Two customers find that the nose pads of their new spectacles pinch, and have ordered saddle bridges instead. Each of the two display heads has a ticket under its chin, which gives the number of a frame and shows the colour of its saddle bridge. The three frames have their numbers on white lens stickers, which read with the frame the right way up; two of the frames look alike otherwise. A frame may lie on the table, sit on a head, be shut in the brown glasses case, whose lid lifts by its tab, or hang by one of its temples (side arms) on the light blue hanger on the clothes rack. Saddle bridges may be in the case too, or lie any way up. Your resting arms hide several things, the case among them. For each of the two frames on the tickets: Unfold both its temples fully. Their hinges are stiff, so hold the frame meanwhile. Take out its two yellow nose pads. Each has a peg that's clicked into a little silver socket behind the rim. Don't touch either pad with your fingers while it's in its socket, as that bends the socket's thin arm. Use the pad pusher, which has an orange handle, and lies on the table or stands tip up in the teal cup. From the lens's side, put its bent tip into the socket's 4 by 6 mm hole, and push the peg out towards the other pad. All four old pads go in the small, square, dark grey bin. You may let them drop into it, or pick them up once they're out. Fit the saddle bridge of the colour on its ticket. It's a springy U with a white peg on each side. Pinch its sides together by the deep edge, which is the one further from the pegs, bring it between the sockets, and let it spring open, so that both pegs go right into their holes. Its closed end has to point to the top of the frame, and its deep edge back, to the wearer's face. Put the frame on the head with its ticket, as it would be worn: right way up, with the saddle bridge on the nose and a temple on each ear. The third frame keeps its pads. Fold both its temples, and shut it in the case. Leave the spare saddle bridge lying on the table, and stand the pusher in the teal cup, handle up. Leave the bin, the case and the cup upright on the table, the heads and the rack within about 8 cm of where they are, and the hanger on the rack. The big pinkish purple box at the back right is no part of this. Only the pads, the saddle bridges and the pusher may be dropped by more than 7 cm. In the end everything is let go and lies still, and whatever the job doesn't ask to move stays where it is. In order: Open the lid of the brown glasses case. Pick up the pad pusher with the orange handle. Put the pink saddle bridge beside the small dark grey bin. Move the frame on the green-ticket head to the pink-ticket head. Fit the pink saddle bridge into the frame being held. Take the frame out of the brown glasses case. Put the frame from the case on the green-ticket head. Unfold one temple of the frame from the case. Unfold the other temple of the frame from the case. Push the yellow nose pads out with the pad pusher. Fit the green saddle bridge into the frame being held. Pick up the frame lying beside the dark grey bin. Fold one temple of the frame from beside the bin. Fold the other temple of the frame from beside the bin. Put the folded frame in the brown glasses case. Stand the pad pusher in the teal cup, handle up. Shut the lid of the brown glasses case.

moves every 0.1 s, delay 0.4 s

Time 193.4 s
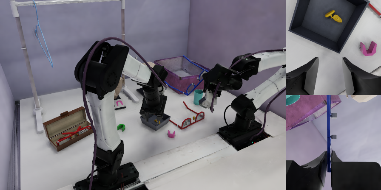C529 R568601475461547579414450487004 L514636439514589543596498472043

L516495494498494504500
L512494495499494503500
L509494497499495503500
L508493498500495503500
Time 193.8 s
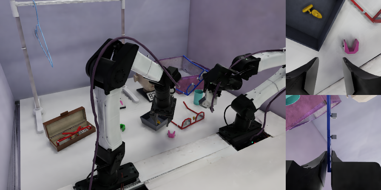C529 R568601475461547579414450487004 L521637435511593536597498475043

L508493499500496503500
L508494498501496503500
L508494498501497503500
L506494499501497503500
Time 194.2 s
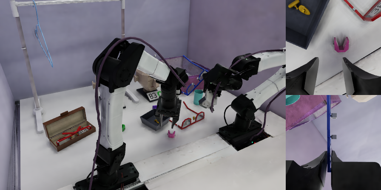C529 R568601475461547579414450487004 L525637433509594532597499477043

L503493501502497503500
L501493502503497503500
L500492502503497502500
L500492503503498502500
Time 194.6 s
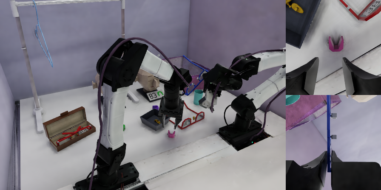C529 R568601475461547579414450487004 L528638432508595530598499478043

L500492503503498502500
L501493503503498502500
L500495502503498502500
L499498501
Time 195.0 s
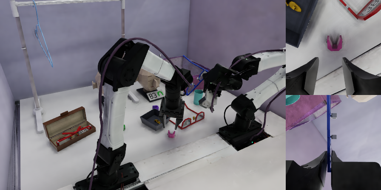C529 R568601475461547579414450487004 L528638432507595530598499479043

hold
hold
L503506503
L506513505
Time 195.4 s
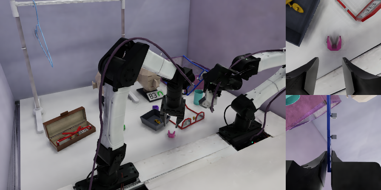C529 R568601475461547579414450487004 L528636432505595532598502481043

L506513505
L508515506500501498500
L509514507501501497500
L510514507501501497500
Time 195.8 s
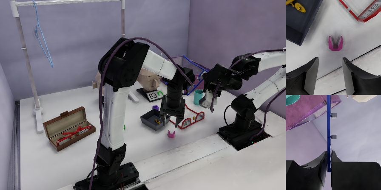C529 R568601475461547579414450487004 L528636432503595532598503481043

L507513505
L505513503
L504512502
L503512501
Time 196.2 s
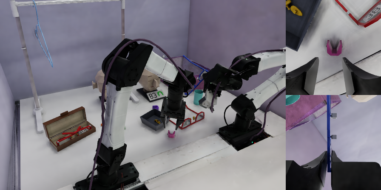C529 R568601475461547579414450487004 L529640434503595532598503481043

L502515500
L500517498
L499517497
L498515497
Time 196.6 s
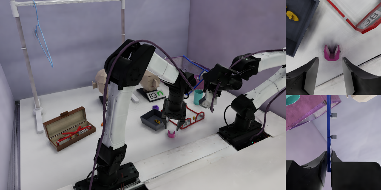C529 R568601475461547579414450487004 L530642435504594533598502481043

L499512497
L499510497
L498510497
L498510496
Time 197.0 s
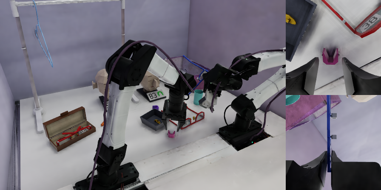C529 R568601475461547579414450487004 L531644435504594533598502481043

L498509496
L499506497
L500502499
hold
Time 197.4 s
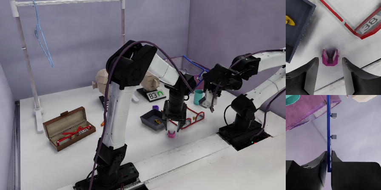C529 R568601475461547579414450487004 L531645435505594534598502481043

hold
hold
hold
L499500500500501500460
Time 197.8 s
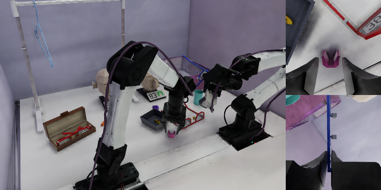C529 R568601475461547579414450487004 L531646435505594533598502481043

L499500500500500500460
L500499500500500500469
L500499500500500500482
L500499500500500500482
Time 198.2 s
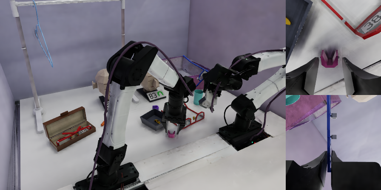C529 R568601475461547579414450487004 L531646434505595532598501480031

L500499500500500500482
hold
hold
hold
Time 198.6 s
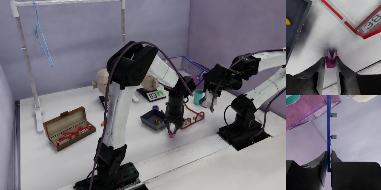C529 R568601475461547579414450487004 L531646434505595532598501480019

hold
L500485500
L500471501
L504457511501499493490
L509444522502498486490
L514440535504496477490
L515443542503495473490
L517448543503496471490
L521451543503497469490
L525449545505498467490
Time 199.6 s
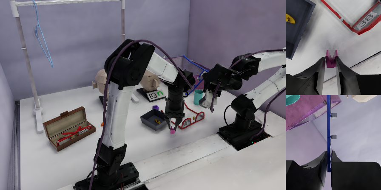C529 R568601475461547579414450487004 L532637438512594532598494482019

L528446546506498466490
L529444548506498465490
L529445549505497465490
L529448550504497465490
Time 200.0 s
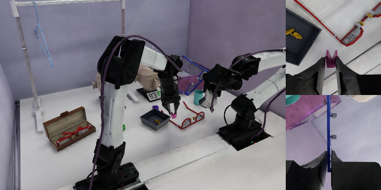C529 R568601475461547579414450487004 L533628450531589533595471490019

L528451549504497465490
L528451548504497465490
L528447548504497464490
L530455540505498471490
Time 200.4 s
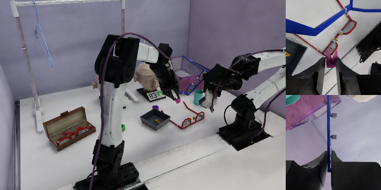C529 R568601475461547579414450487004 L537616463553575538583445492019

L529465531505499477490
L527475520505500484490
L521479515505501488490
L519481512505501491490
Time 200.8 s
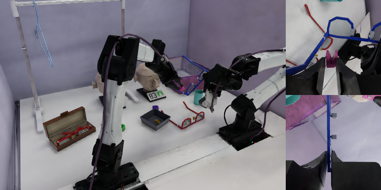C529 R568601475461547579414450487004 L543608475569559542566425497019

L519482510505502492490
L520483508505502493490
L521485507505502494490
L521487506505502495490
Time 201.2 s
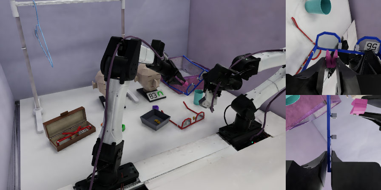C529 R568601475461547579414450487004 L546608479573553544559419499019

L518486506505502495490
L515484507505501495490
L512483508505500495490
L510483508505500496490
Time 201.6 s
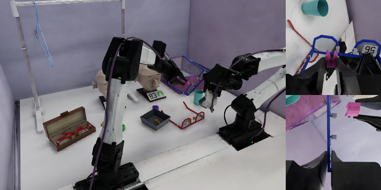C529 R568601475461547579414450487004 L549609480574552543558418498019

L510483508506501496490
L510483507506501496490
L509485506505501496490
L506491503503500497490
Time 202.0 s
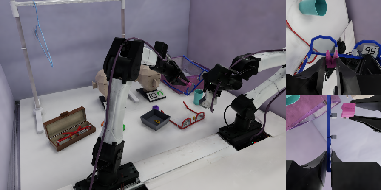C529 R568601475461547579414450487004 L550609480574551543557418498019

L503496501
hold
hold
L499503499
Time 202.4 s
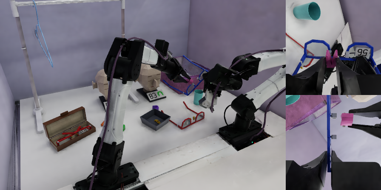C529 R568601475461547579414450487004 L552605482576547545555417494019

L499503499
L499503499
L499503499
L499503499
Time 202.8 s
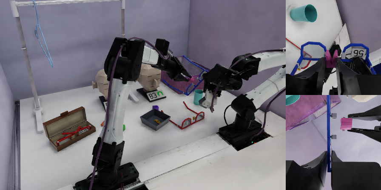C529 R568601475461547579414450487004 L553604482576546546554416494019

L499502499
L499502499
L500502499
L501501497500501500490
L503500495501502499490
L504499493
L506499492502503498490
L507500492502502499490
L507500494
L507499496
L506500497
L503501498
L502502499
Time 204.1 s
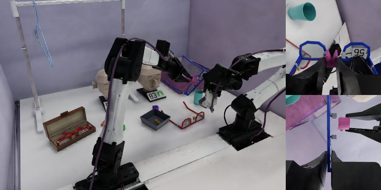C529 R568601475461547579414450487004 L555605481578545544553416492019

L500502499
L500503499
L500503499
L500503499
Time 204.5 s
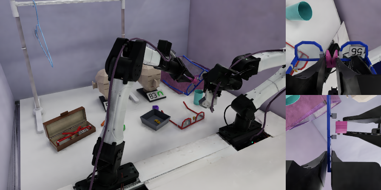C529 R568601475461547579414450487004 L556604480578544544553415490019

L500502499
hold
hold
L499499501
L499499501
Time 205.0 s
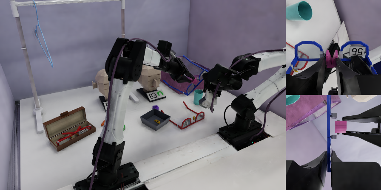C529 R568601475461547579414450487004 L556605480578544544553415490019

hold
L499498500
L499498500
L501498501
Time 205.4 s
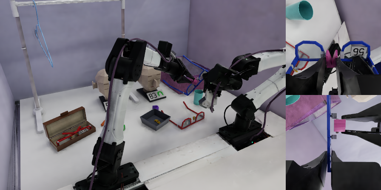C529 R568601475461547579414450487004 L556606480578544545553416491019

L502499501
L503500501
L504500502
L505501502
L506502503499501499490
L505502503
L504502504
L504499503
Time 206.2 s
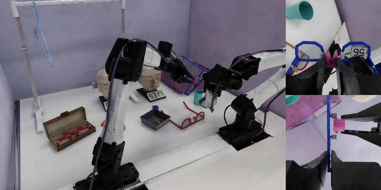C529 R568601475461547579414450487004 L557605480578544545553416491019

L503499503
L503499503
L503499503
L503499503
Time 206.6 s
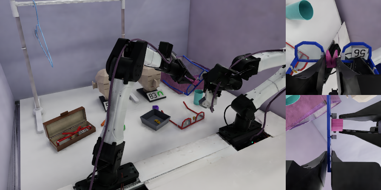C529 R568601475461547579414450487004 L557606480578544545553415492019

L502498502
L501497500
L501498499
L500498498
L500498498
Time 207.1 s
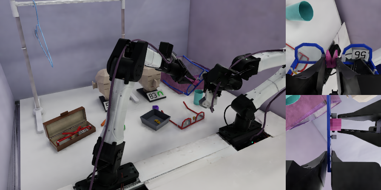C529 R568601475461547580414450488004 L558607481578544544552415492019

hold
hold
hold
hold
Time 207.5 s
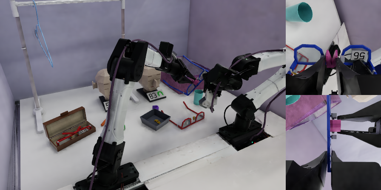C529 R568601475461547580414450488004 L558606481578544544552415491019

hold
hold
L500499499501500501490
hold
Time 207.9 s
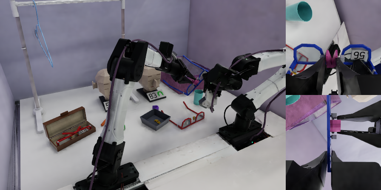C529 R568601475461547580414450488004 L558606481579544544552415491019

hold
hold
hold
L500498501
L499498501
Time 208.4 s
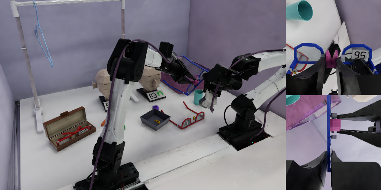C529 R568601475461547580414450488004 L558607481578544543552415492019

L499498501
L499498501
L499498501
L499498501
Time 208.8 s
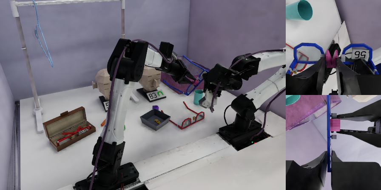C529 R568601475461547580414450488004 L558607480578544543553415491019

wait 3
L499498501501498500490
L498497501
L497496501501497500490
L496496501502497499490
L497496500
L498498499
L498501498
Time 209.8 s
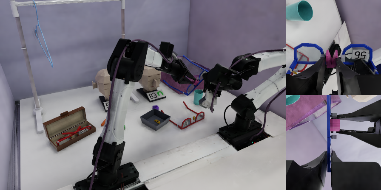C529 R568601475461547580414450488004 L558607481578545545553416491019

L499502497
L499503497
L499502498
hold
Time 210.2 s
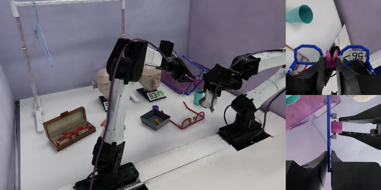C529 R568601475461547580414450488004 L557605482577544547554416491019

hold
hold
hold
hold
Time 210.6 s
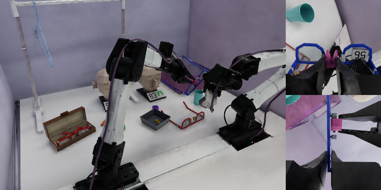C529 R568601475461547580414450488004 L557606481577544547554416491019

hold
hold
hold
L501502498
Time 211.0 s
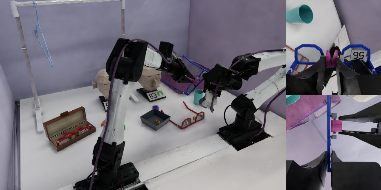C529 R568601475461547580414450488004 L557605481577543548553416490019

L502502498
L502502498
L503501499
L503501499
L503501499
L502501499
L502500499
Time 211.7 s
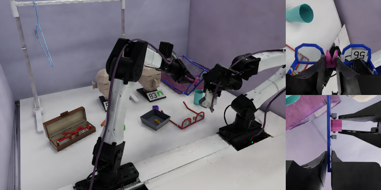C529 R568601475461547580414450488004 L557606481577543547553416491019

L502501499
L502501499
L502501499
L502501499
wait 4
L500501501499500500519
L500501501499500500519
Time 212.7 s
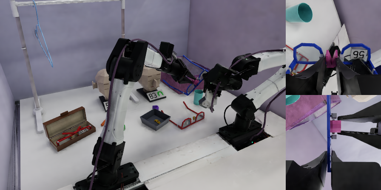C529 R568601475461547580414450488004 L558606480577543547553416491020

L500501501499500500518
hold
hold
hold
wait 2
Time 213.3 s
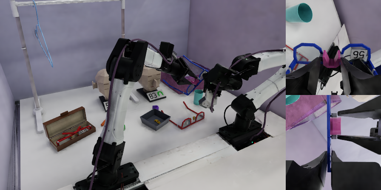C529 R568601475461546580414450488004 L558606481577543547553416491037

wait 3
L488495496
L477490491
L464489485499501502500
L454488479500502504500
L460489483501502505500
L461498480502505508500
L461510477500507511500
L455519472499509513500
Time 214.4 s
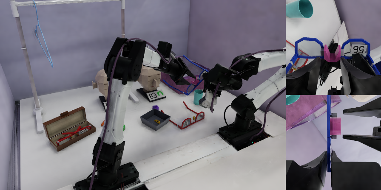C529 R568601475461546580414450488004 L552604478577544545553415492037

L462517477498507511500
R490502499496500502496 L461515476499507511500
R481504498491501504496 L462515473500508512500
R472505497487502506496 L456517469499510514500
